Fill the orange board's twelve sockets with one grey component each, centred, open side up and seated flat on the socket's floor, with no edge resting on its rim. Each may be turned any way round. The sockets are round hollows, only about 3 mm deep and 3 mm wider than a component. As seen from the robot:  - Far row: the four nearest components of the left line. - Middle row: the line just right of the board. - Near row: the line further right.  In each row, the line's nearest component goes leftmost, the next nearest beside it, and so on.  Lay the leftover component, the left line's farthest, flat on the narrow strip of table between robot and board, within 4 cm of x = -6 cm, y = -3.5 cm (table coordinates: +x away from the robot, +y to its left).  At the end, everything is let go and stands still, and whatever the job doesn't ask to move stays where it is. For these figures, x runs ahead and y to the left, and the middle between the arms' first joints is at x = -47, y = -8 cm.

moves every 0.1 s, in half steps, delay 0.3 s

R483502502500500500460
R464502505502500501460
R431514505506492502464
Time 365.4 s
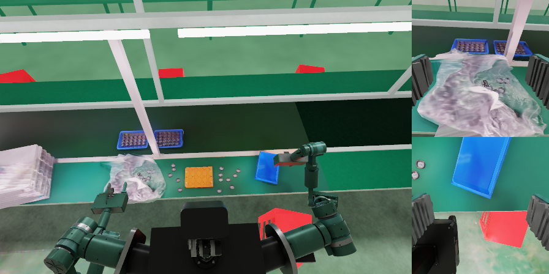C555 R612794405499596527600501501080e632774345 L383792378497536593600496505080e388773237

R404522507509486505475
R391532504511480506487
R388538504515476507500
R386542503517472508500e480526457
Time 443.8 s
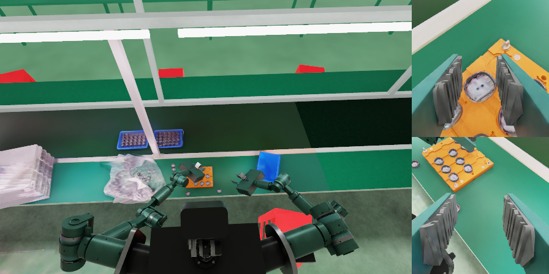C555 R546821396444568547564500577039e645779321 L498851430553567552570500428028e430771332

L502506504499494502490
L502506501
hold
hold
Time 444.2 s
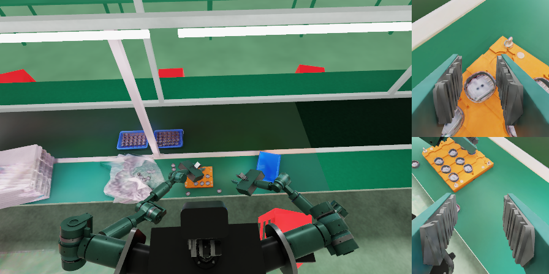C555 R546821396444568547564500577039e645779321 L497853432554566551570498429028e430769336

hold
hold
L500502503502496501490
L499506504
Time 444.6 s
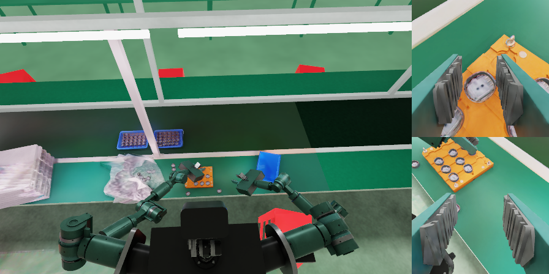C555 R546821396444568547564500577039e645779321 L497853432554567552570498429028e430768337

L499506502500498503490
L499504502
L499504502502496501490
L502504501
L500504500499496502490
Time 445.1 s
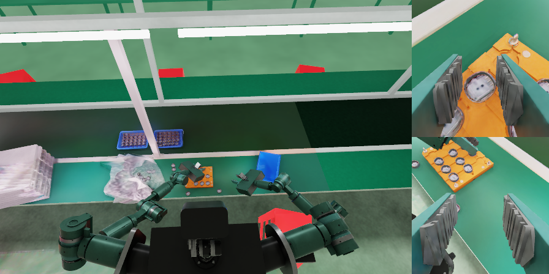C555 R546821396444568547564500577039e645779321 L497854432552567553572500430028e431767337

L499502502
hold
hold
hold
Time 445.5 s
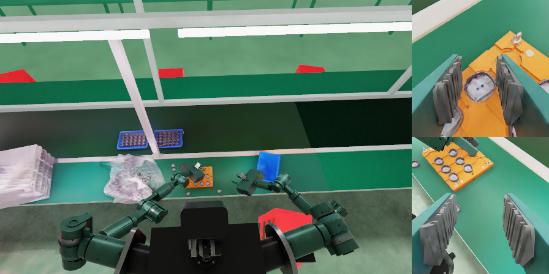C555 R546821396444568547564500577039e645779321 L497855432550568554574499432028e432767338

hold
hold
hold
L500500500502500501514
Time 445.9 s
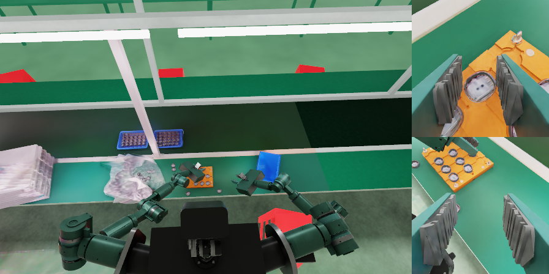C555 R546821396444568547564500577039e645779321 L497855432550568554574499433028e432767338

L502500501502500501513
L500500500500500500509
hold
hold
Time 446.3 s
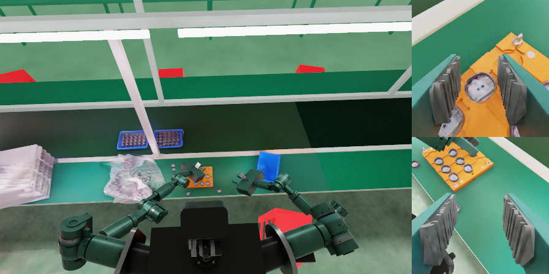C555 R546821396444568547564500577039e645779321 L497855432550567555574500433040e432766338

hold
L502486497
L504472495
L523472464501510498500
